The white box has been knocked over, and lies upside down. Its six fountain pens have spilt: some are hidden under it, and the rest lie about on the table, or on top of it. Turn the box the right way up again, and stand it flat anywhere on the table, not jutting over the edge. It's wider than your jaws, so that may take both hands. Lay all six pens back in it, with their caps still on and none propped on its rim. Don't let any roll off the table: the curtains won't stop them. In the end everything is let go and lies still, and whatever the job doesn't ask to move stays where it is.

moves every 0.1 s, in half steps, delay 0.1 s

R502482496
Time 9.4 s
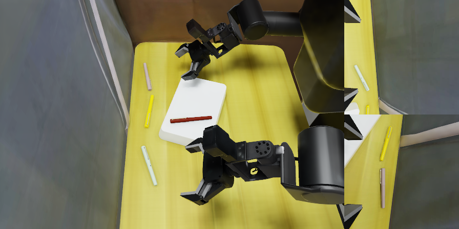C557 R502693426421560485482501598107e628647442 L504658314419557509511500599107e618654302

R502464492
R516456453502502492500e488504510
R529458413503504484500e476514493
R532464383501498484470
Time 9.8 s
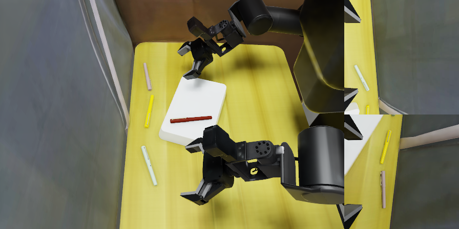C557 R506686418426566489485500599107e626649439 L504658314419557509511500599107e618654302

R532476379501500484470
R534486375501502482460
R534488373501502482460
R530496385501500484469e440522486
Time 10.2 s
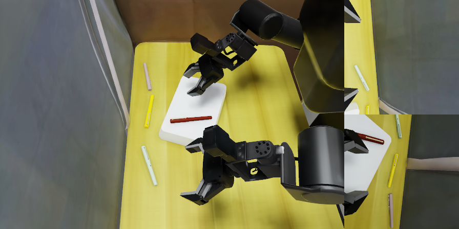C557 R514683394435576491487500599055e619652429 L504658314419557509511500599107e618654302

R527506403503500484485e438520500
R518516437502500488500
R507522466
R502514486e490504514
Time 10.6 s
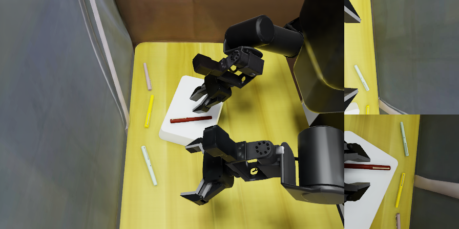C557 R518686381441580493488500599040e612655428 L504658314419557509511500599107e618654302

R502506494e490504514
hold
hold
hold
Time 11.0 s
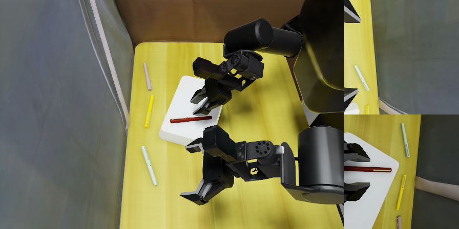C557 R518687380441581492487500599040e611655429 L504658314419557509511500599107e618654302

R496514494
R490526488502502498500
R484544487
R480554487e465506541
R488546496e464504551
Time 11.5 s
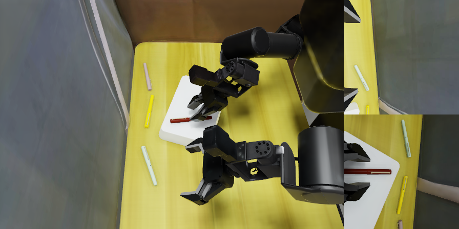C557 R515695377442581493489501599040e608656431 L504658314419557509511500599107e618654302

R490530504
R494512500500500500460
R498504498500500500460
R500502498500500500474e479500529
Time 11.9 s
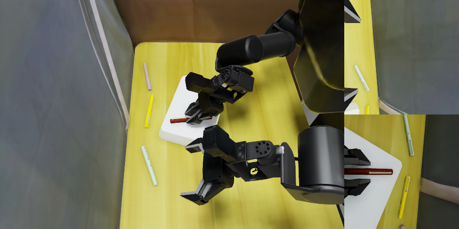C557 R514698378442581494489499599012e604656437 L504658314419557509511500599107e618654302

R500502498500500500489e475500537
R496490512502502502489
R497476518500504500489
R492474560498514500490
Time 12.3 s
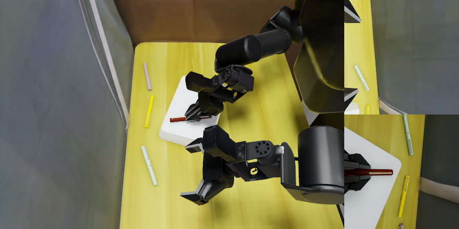C557 R514696379442581494490499599012e602656441 L504658314419557509511500599107e618654302

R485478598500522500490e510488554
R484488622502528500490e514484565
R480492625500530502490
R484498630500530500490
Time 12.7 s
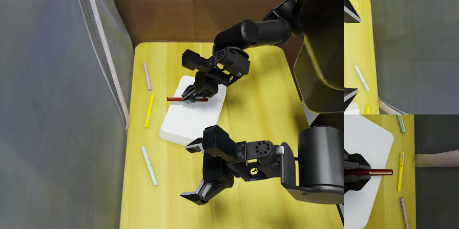C557 R510693401441581504508500600012e605654449 L504658314419557509511500599107e618654302

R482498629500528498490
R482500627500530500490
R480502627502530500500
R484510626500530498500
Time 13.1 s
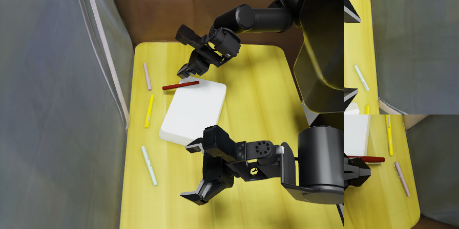C557 R507694427444581516527500596000e610651455 L504658314419557509511500599107e618654302

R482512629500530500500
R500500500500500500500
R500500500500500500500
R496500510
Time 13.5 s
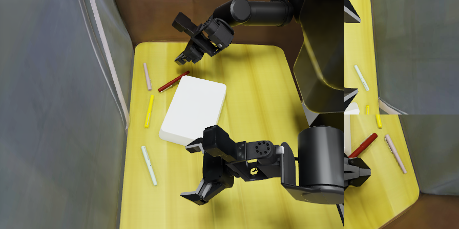C557 R505695436445581520535500594000e611649458 L504658314419557509511500599107e618654302

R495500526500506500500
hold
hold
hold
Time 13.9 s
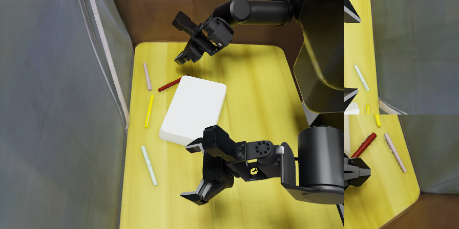C557 R505695440445581522537499593000e611649458 L504658314419557509511500599107e618654302

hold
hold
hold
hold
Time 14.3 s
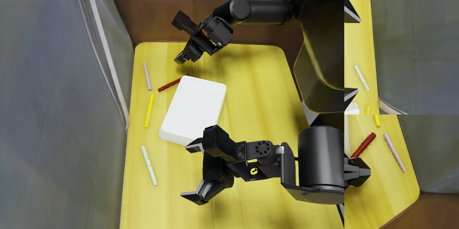C557 R505695440445581522537500593000e611649459 L504658314419557509511500599107e618654302

hold
hold
R512490496492502504500 L501500518506506502460
R522482493484504507500 L505502534512510504460
R553484486465510519500 L512512568520522505460
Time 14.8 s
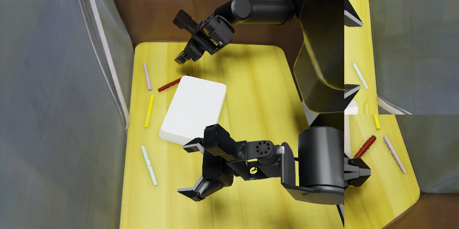C557 R507693439443580517538507592000e619646458 L504657317417555514515496599078e621652300

R577490479451514530500 L517518595528532509460e554466454
R601504481451514536500 L520530603528534509460e552458440
R605508482455516540500 L525546599526534507460
R603518482463516539500e608404458 L523558601524534509462
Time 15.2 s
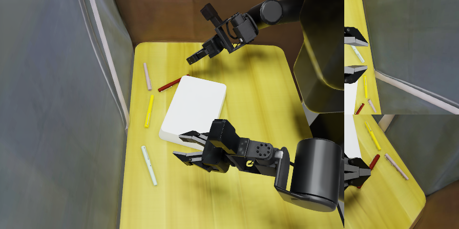C557 R520689434420560497535551578000e642633452 L506660338420541545539479590024e629647294

R595524479469514537500e565430466 L521572593520532509476
R569530480481506523500 L517594575516526505492
R542532489492504512500 L512608552510518504500
R514514496498502506500e493502520 L507604530506510502500
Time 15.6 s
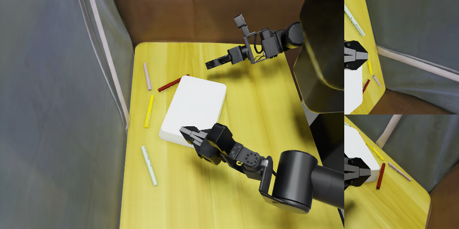C557 R533693431409541494527569567000e653623447 L509677353428529563557473578000e629647293

R506508498e487500542 L503598516504506498500
R500500496 L500568506
L500544502
Re493500520 L500518502e490502492
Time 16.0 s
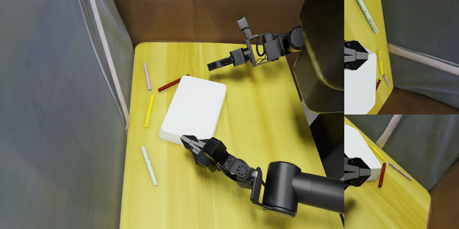C557 R534694431409542494528569567000e652623450 L509692355430528565558471576000e626649295

Re493500520 L500506502e492500488
hold
hold
hold
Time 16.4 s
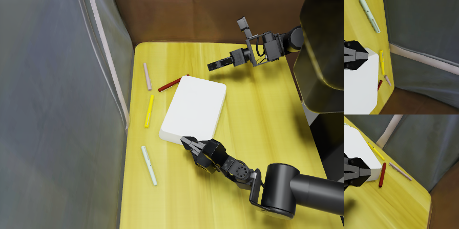C557 R534694430409541494527569567000e651624451 L509693355430528565559471576000e625649294

hold
R498514492 L502514504
R496528486 L506530508
R496548486 L506550510
R496560488e470538501 L504562508
R498548494e469530515 L502550504
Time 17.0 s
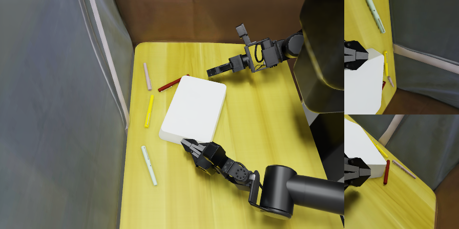C557 R534703428409542495528569566000e649628450 L510702356429528565558471576000e624650296

R498530494 L502532502e484504493
R498512498 L500512502e488500488
L500504502
hold
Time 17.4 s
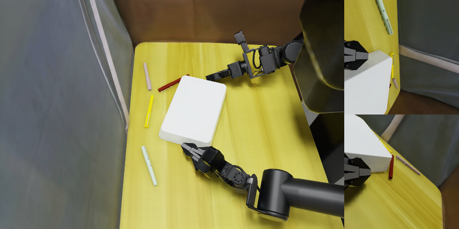C557 R534707428409542494528569567000e646631451 L510706357430528565559471576000e622651296

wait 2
R498500496 L502500504498498500500
R496500490 L506500510
R496500486 L511500516
R496500486500498502500e487508516 L511502516
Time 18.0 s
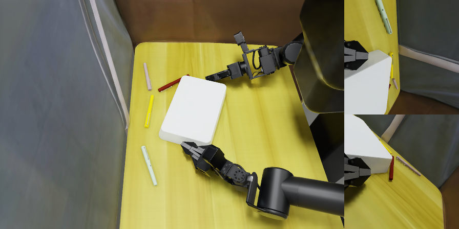C557 R533707426409541494527569567000e645632451 L511705358429529564558472577000e622651296

R496502488e487506516 L508502512
R496502490 L506500510e498498494
R498502488 L508500512e498498494
R498500486 L510500514
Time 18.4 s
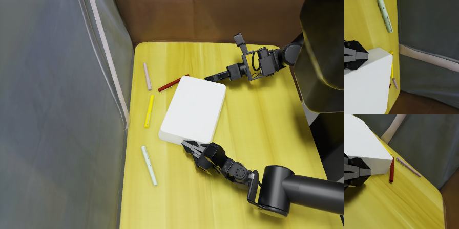C557 R532707426409540494527569567000e644632452 L511706358428529563557473577000e622651296

R501492484498498498500 L509492516
R501484484 L509484518502502498500
R501468482492496494500 L511470518506502490500
R499456482486496488500 L511460516509502482500
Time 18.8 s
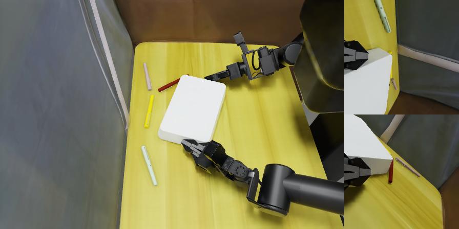C557 R533705426410544495530569565000e644630454 L510703359428531562555470578000e622650295

R499446480482494485500e502466552 L512450514511502474500e505488474
R503446478479494481500 L514450512513502468500e501490476
R509454470479494479500 L522454505515502469500
R513458466477494479500 L528462497515500467500
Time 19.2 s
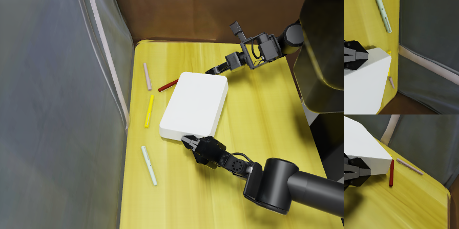C557 R533696424418556489541572556000e645624463 L511694357434541563545455577000e623649291

R521464459477494477500 L536470489515498465500
R526466453477494477500 L541470483515498465500
R530470447477496479500 L545474478515496465500
R532470445477496479500 L547474474515494467500
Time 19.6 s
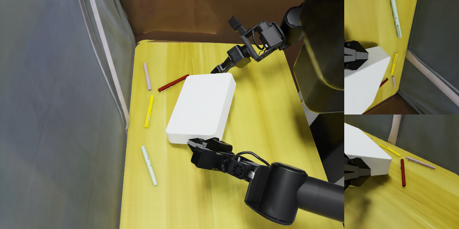C557 R538691418429567479554571544000e645619468 L517690350443552564527439574000e625647289

R538472441477496477500 L553478470515494467500
R538470439477496477500 L555478470515494467500
R542472435477498477500 L555480466513492468500
R544474433477498479500e517492483 L555480464513490468500
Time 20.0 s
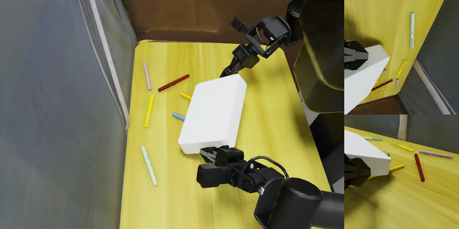C557 R546688409441575470567566534000e647617468 L526686341452560564505430571000e628646289

R544476433477498477500 L557484464513490466500
R544476435477500475500 L559486464513492466500e524464455
R542474435477500477500 L559488464513492468500e528452443
R542476435477502477500 L563492464511492466500
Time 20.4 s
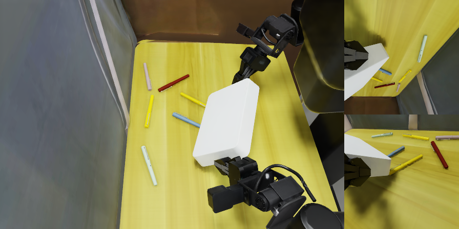C557 R555685399455580460579557524000e650616465 L536683330460566564482426565000e632640284

R542478439479502475500 L561492466511490466500
R540478441479504475500 L557492468513490466500
R521482461484502487500 L539496485509496480500
R517484465484502487500 L534498489507496482500
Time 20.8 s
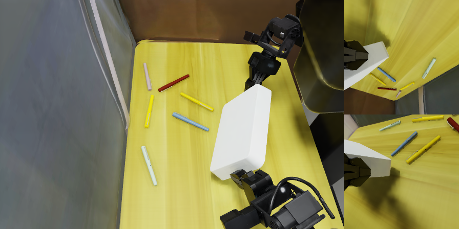C557 R563683391466581453588545516000e652617460 L544682322469570564462429559000e636632276

R523486463485502481500e511506470 L536494487509492476500
R517484465486502486500e511506468 L534496489509494478500
R513486468486502488500 L530496493507494480500
R515486469486502486500 L528496495507494482500
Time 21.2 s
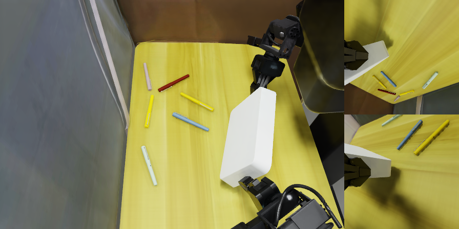C557 R567683387476582447593535511000e654617456 L549682317475572565447434553000e638626272

R511488472488504488500 L526496499507496484500
R507486474488502492500 L522496501506496486500
R505488480490500496500 L516494507506500492500
R505490482490502492500 L516496509506498488500
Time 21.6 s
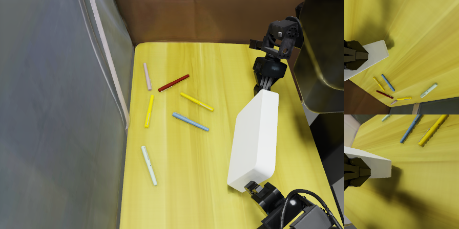C557 R569682384481581444596528508000e654619453 L552682315479573565439438550000e639623269

R509490482488504486500 L518496507507494482500
R507490482488504486500e492514500 L520496507507494480500
R503492484490504490500e490514506 L518496509506498486500
R503490484490502492500 L514498512506498488500
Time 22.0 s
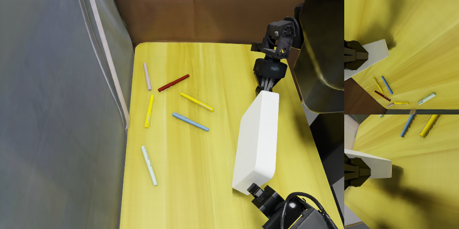C557 R570682383486579441598518502000e653621452 L553682313484574565430445545000e639620267

R504490486490502490500 L512498512506496486500
R498492490494500496500 L511496516506500492500
R496492492 L511494516506502498500
R498492490 L509494516506504500500
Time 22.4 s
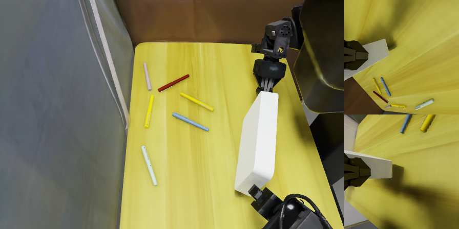C557 R571682382489579439599514501000e652622452 L554682313486574565425449542000e638619266

R500492492 L509494516506504500500
R500492490 L507494516
R500492490 L507494516
R500492490 L507494516
R500492490 L507494516
R500492490 L507494516
R500492490 L507494516
R500492490 L507494516
R500492490 L507494516
R494490488494494498500 L504492512502498498500
R489488484494488494500 L502490506500496496500
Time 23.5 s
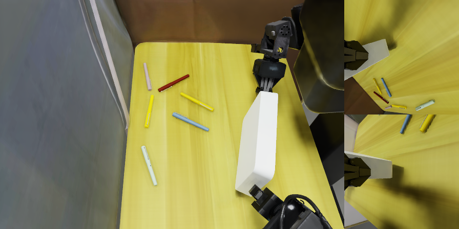C557 R571682382492578438599512503000e649626452 L554682312486575565424450542000e638619266

R471492479492480492500 L496488496496494490500
R459494469488472488500e396600512 L488492486493492484500
R445496468488470486500e369604517 L483494481491492484500
R443496466488468486500 L481496479489492484500
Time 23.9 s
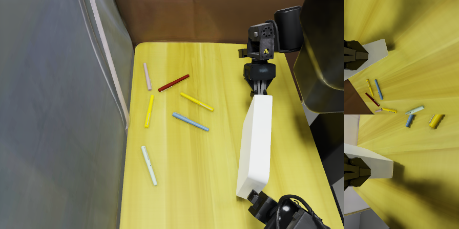C557 R566682377513574434598501520000e633639454 L552682307490581558416462539000e636618263

R441498464486470488500 L479496479491494484500
R441500462484472487500e336544542 L477496479491494484500
R439504464484470487500 L477498481491492482500
R435508464486470486500 L477502481493492482500e451480464
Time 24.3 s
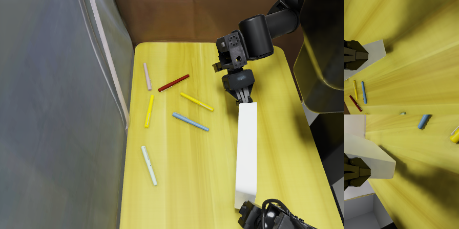C557 R555683371537563432591491541000e605650457 L546683300498587549409478535000e629617258

R439522466488478490500e376508496 L473518485496494488500e449482464
R441536472492484498500 L474534489498496492500
R463528481496492498500 L486528498
R472514487 L482518505
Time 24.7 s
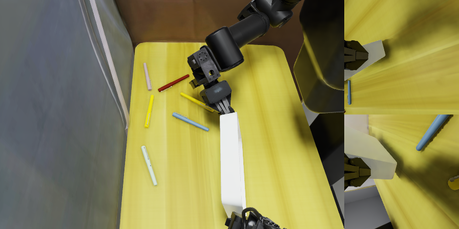C557 R544689366548557434585488552000e584652456 L541688295502589545406486532000e619615253

R472514491e456490508 L474518511
R460512493e446488508 L459514515
R448510500 L451510518
R446512498506500514500 L451514516e456534508
